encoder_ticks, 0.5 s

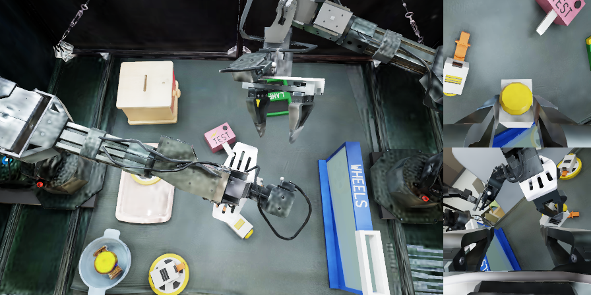R joints -27 17 -19 53 110 -61, 17 -63 299, -82 3 -58, 42 72 -55, 60. L joints -13 18 -9 19 73 0, -40 -4 171, 27 -23 -94, 90 -28 33, 30. Camera -201 28 784, 36 2 -93, 4 -100 -1
1740,2244,1835,2654,3295,1356,60,1898,2247,1945,2266,2875,2052,30

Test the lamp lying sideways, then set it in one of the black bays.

1694,2299,1964,2708,3174,1279,60,1874,2286,1901,2333,2974,1980,0
